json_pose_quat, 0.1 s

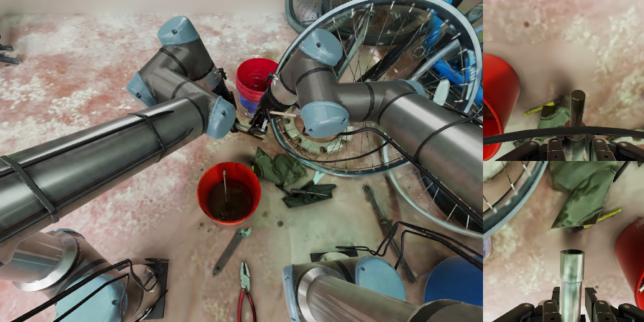R 444 -63 211, 9 36 -93, -97 25 0, 32. L 459 -8 201, -10 -39 -92, 97 -25 0, 26. Camera 63 11 743, 44 -6 -89, -6 -100 3
{"right": {"position": [0.444, -0.063, 0.211], "rotation": [0.148, -0.600, 0.777, 0.118], "gripper": 0.032}, "left": {"position": [0.459, -0.008, 0.201], "rotation": [0.126, 0.775, 0.598, -0.161], "gripper": 0.026}}

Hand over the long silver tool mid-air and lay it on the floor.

{"right": {"position": [0.444, -0.065, 0.218], "rotation": [0.150, -0.600, 0.777, 0.117], "gripper": 0.031}, "left": {"position": [0.460, -0.008, 0.201], "gripper": 0.000}}
